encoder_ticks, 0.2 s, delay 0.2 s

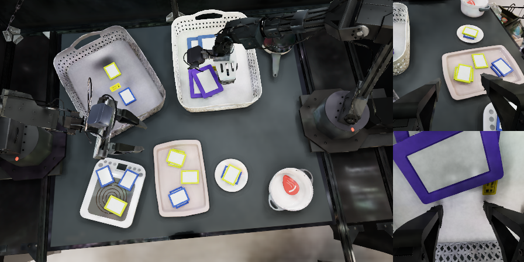R joints -29 15 23 -2 53 -28, 187 -147 22, -1 0 -100, 100 -1 -1, 53. L joints -1 -19 66 23 -21 -20, -34 112 135, -16 -89 -42, -99 14 8, 54. Camera -232 -28 833, 28 -1 -96, -8 -100 -1
1712,2218,2305,2031,2646,1729,53,2039,1829,2797,2306,1808,1821,54

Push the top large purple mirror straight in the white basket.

1762,2256,2253,2030,2665,1777,53,2039,1829,2797,2306,1808,1821,54
